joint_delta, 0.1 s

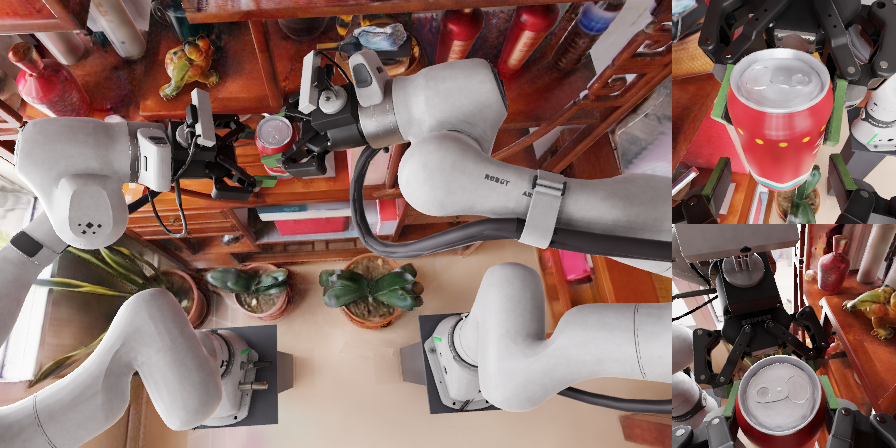R joints 78 -47 -28 -146 33 155 -59, 307 92 537, 8 90 -43, 100 -9 0, 67. L joints -61 -78 40 -159 -3 135 50, 305 100 488, 15 -87 -46, -98 -18 1, 86. Camera -38 1 1122, 32 -1 -95, -6 -100 -1

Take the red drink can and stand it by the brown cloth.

R385397518477445377537460 L556443489558506370496501
